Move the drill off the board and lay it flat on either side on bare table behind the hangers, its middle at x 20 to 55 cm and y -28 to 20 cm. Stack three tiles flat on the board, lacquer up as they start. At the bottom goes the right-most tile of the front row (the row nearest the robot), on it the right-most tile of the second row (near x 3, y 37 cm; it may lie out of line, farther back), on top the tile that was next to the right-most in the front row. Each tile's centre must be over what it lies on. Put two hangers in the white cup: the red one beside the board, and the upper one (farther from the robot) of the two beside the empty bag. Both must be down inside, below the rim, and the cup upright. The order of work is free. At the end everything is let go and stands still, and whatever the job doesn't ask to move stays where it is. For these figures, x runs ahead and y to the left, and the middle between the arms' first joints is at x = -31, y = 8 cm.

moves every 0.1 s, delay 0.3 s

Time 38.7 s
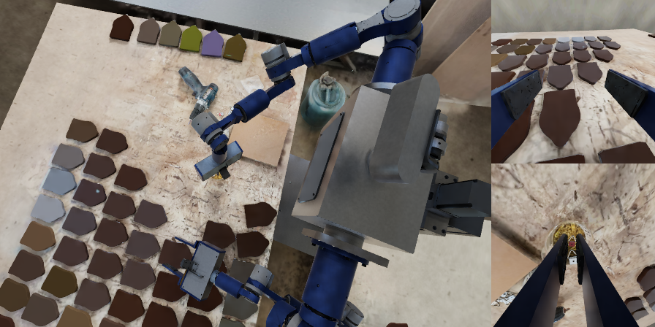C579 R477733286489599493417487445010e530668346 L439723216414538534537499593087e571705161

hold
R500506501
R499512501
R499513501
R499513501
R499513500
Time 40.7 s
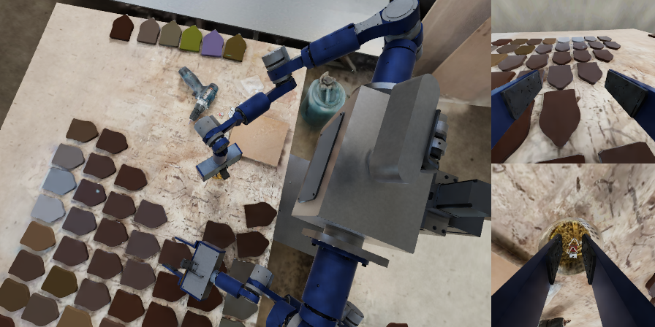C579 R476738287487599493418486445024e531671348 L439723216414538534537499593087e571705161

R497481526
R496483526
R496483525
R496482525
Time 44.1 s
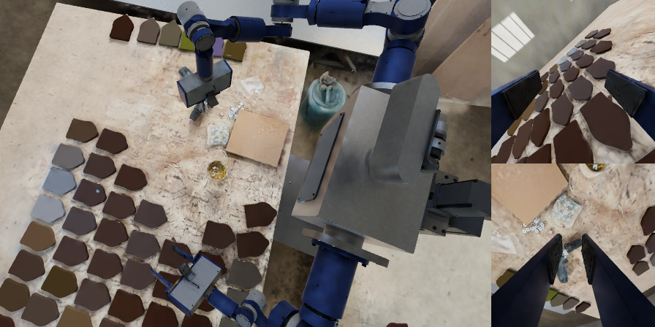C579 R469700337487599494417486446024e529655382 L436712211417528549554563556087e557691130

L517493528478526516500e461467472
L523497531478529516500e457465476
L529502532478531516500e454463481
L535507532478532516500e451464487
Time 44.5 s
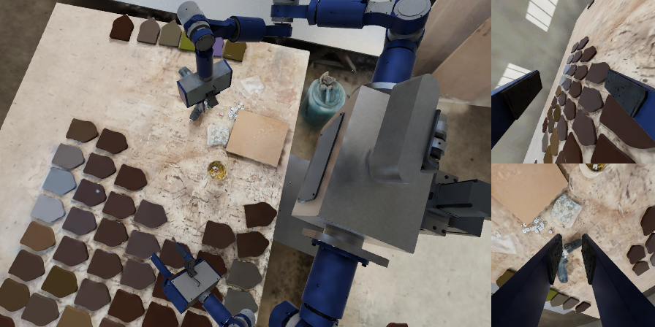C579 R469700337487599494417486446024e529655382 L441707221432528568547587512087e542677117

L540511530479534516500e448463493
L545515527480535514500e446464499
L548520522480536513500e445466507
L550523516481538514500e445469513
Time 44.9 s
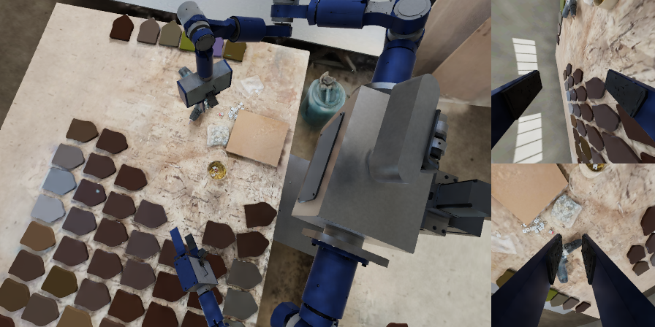C579 R469700337487599494417486446024e529655382 L455709235462539584517592464087e521662111

L551524510482538514500e446471520
L551527505483539513500e446474527
L549527500484539513500e446477533
L543524495485538513500e451480538
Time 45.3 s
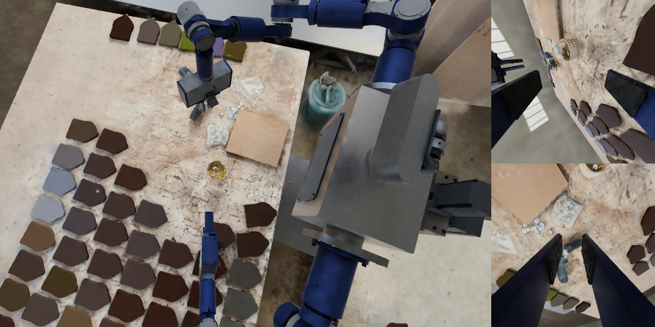C579 R469700337487599494417486446024e529655382 L476718242498560580471577443087e497648116

L540524492486539513500e454485543
L536522490488539513500e458489547
L531520490490537512500e463492550
L526517491491536511500e468495553
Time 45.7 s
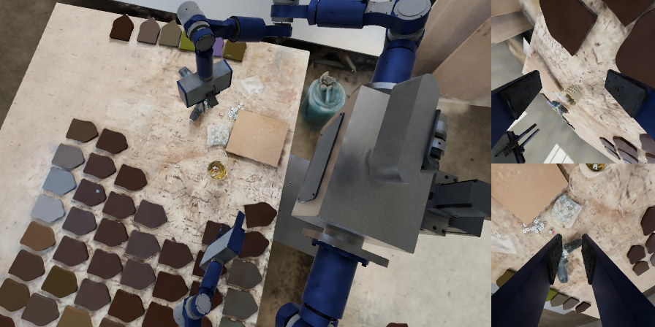C579 R469700337487599494417486446024e529655382 L496729240526579556426554459087e476640131

L522515493492535511500e473499555
L520513496494534511500e478502556
L517510500496533511500e483504556
L516508504497531510500e488506555
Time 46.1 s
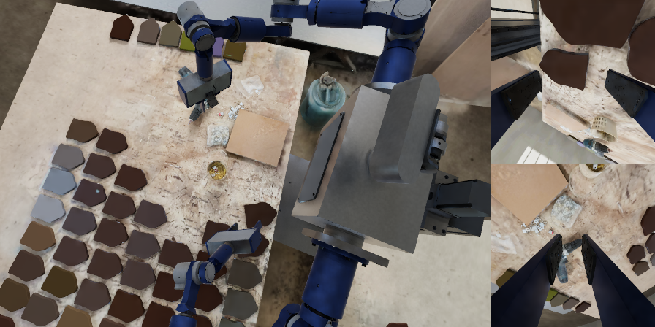C579 R469701337487599494417486446024e529655382 L508737236534590527406535500087e462637153

L515507507498529509500e492507553
L515505510500527508500e496508550
L515502513501525508500e500509547
L515501514501523507500e503509545
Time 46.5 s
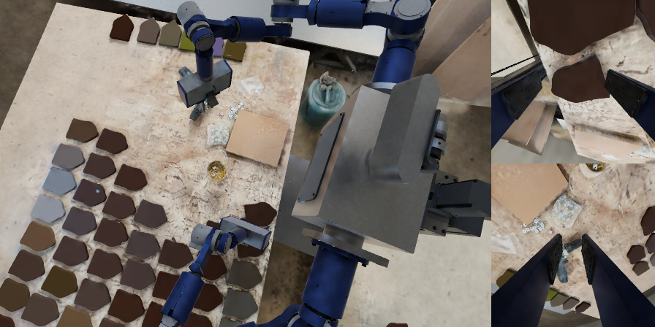C579 R469701337487599494417486446024e529655382 L514740237529595509411523538087e456639174

L516500515502521506500e505509541
L516499515503518506500e507509537
L516498515503516505500e508508533
L515497514503515504500e508507529
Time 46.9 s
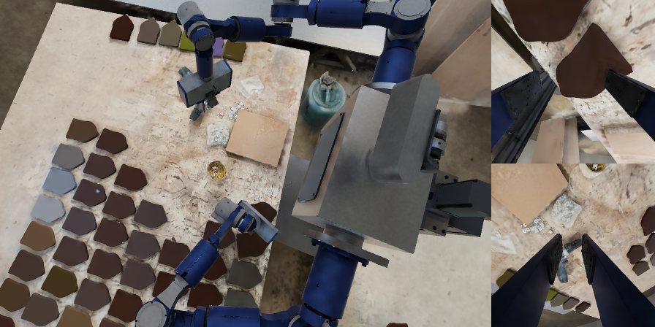C579 R469701337487599494417486446024e529655382 L520741243518598501431512572087e456643196

L514497513503512503500e508506524
L512497511503510502500e507505520
L510498508502508502500e506505516
L508498506501505502500e505504512
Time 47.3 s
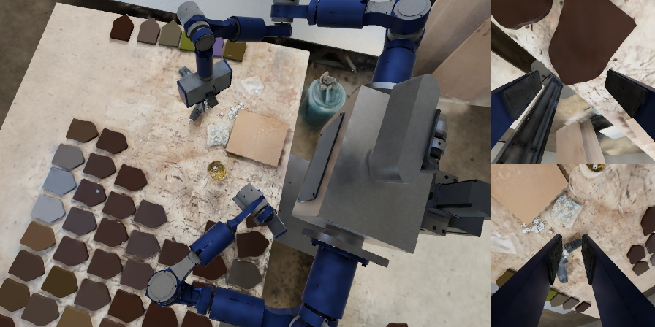C579 R469701337487599494417486446024e529655382 L527740249512599503448504585087e460646209

L505499504e503502507
Le501500501
hold
hold
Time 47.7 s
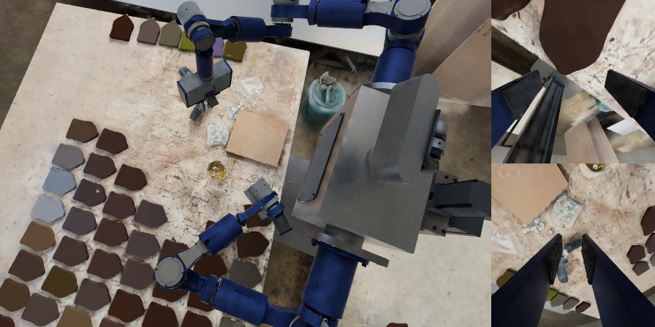C579 R469701337487599494417486446024e529655382 L530739252510599504455501589087e462648214

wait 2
L500506499
L500512499
L501512499500499500500
L501512499
L501513500
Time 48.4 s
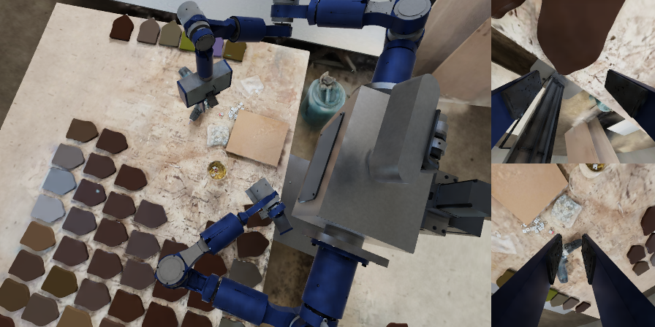C579 R469701337487599494417486446024e529655382 L530742252510599504455501590087e462649215

L500508500
L499507499
L498510499
L495507497
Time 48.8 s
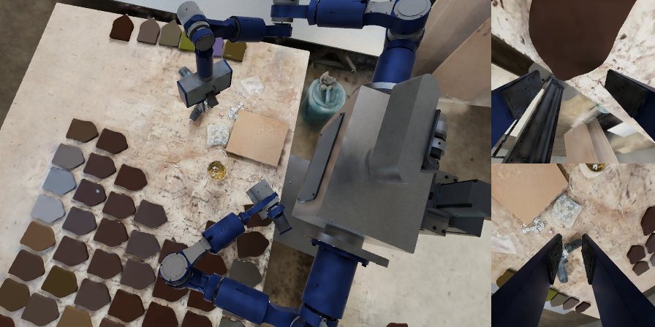C579 R469701337487599494417486446024e529655382 L530746252510599504455501589087e463652214

L492502496
L492501496
L492501496
L496500498
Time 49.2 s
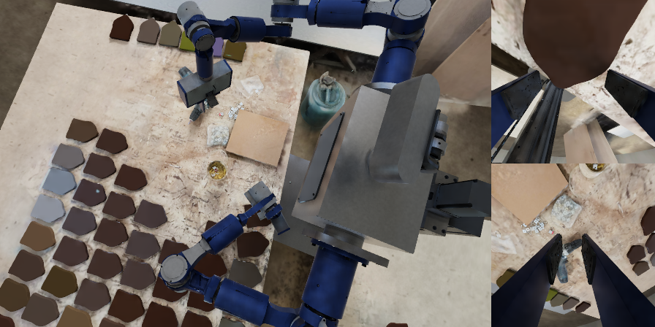C579 R469701337487599494417486446024e529655382 L528749251510599504454501589087e462654212

hold
L500500500500500500460
L500500500500500500460
L500500500500500500460
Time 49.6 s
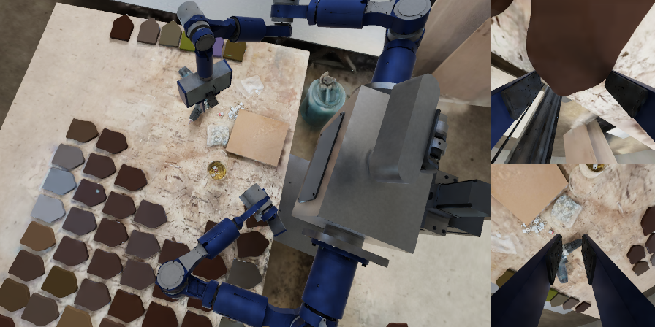C579 R469701337487599494417486446024e529655382 L526749250510599504454501589087e461653210

L500500500500500500460
L500500500500500500460
L500492500
L500485500
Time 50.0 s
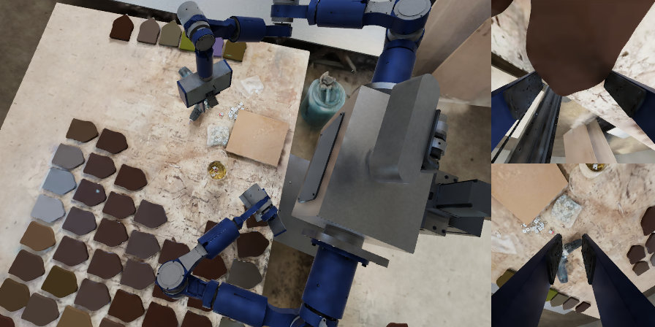C579 R469701337487599494417486446024e529655382 L526749250510599504454501589084e461653210

L499478500
L500472500
L500465500
L499460500
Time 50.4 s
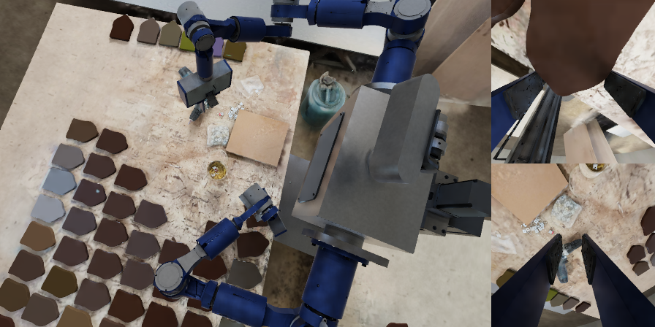C579 R469701337487599494417486446024e529655382 L526744250510599504454501589084e460649210

L499466500
L499472500
L499485500
L500497500
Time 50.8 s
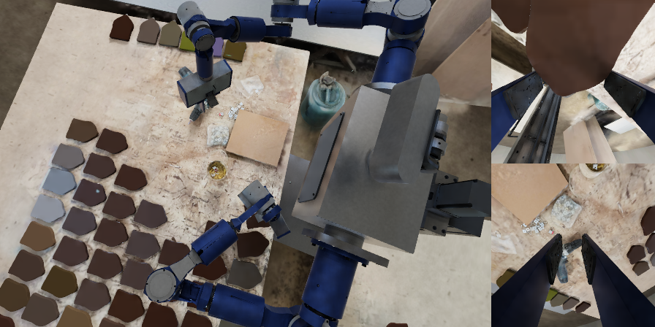C579 R469701337487599494417486446024e529655382 L526728250510599504453501588084e459640209

hold
hold
L499501502e500501500
L499502507e501502503
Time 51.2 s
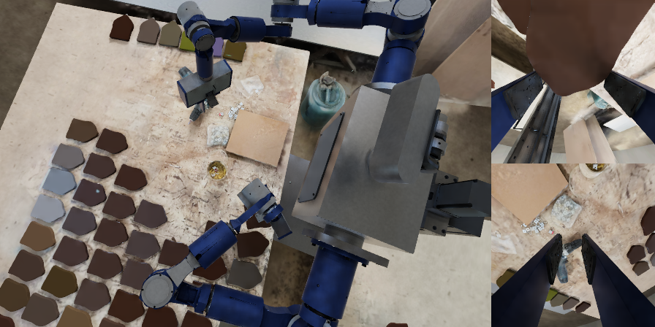C579 R469701337487599494417486446024e529655382 L526724250510599504454501589084e459637210

L499504514499502500490e503503509
L498506522499504500490e505504514
L498508527498505500490e507506518
L498510532498505500490e509508522
L498511536498505499490e511508523
L498512538498506499490e514509525
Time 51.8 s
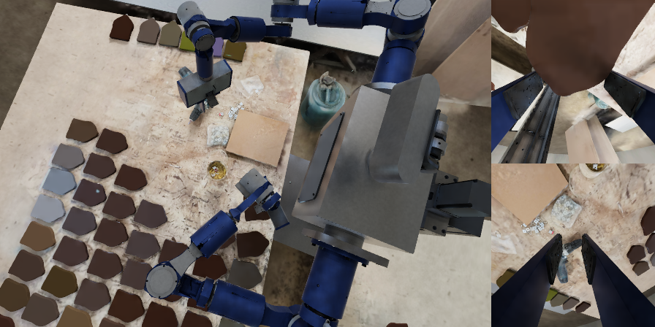C579 R469701337487599494417486446024e529655382 L525727260510600502459502591084e462639215

L498513540499507500490e516510527
L499513542499508500490e519510528
L500513542499508500490e521511529
L500513542499507499490e523511527
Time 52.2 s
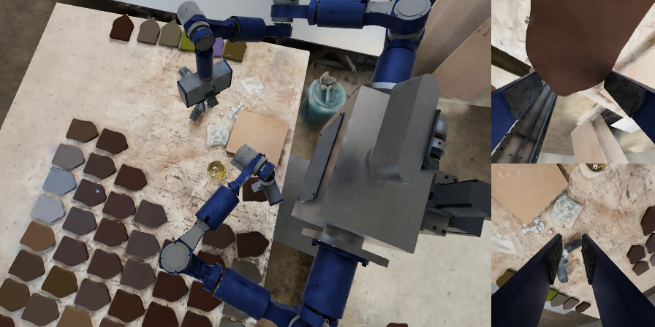C579 R469701337487599494417486446024e529655382 L523732277510599499467504594084e468642226

L501512541500507499490e524510526
L502511538501507500490e525509524
L502509536501508500490e525509522
L503507534501507499490e525508520
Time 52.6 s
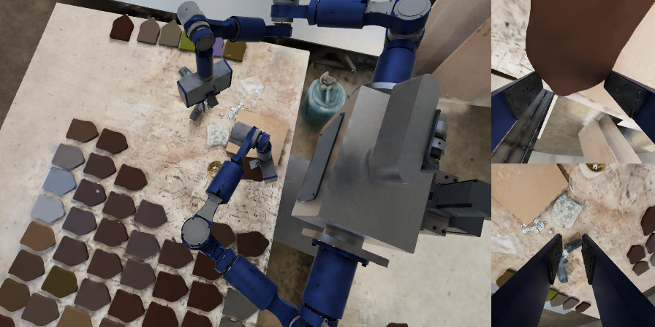C579 R469701337487599494417486446024e529655382 L522738295510599497479505598084e477647238

L504505530501506499490e524507518
L503503526502506500490e522506515
L503502522502505500490e518504512
L503501518501504500490e516503510
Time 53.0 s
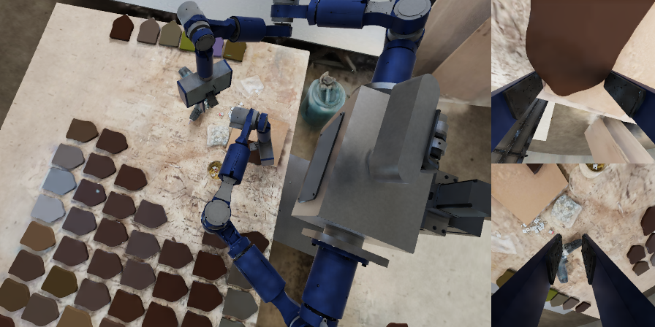C579 R469701337487599494417486446024e529655382 L523741310511599498490503599084e487650247

L502501513501503500490e512503507
L502501507e505502503
L501500502e501500500
hold
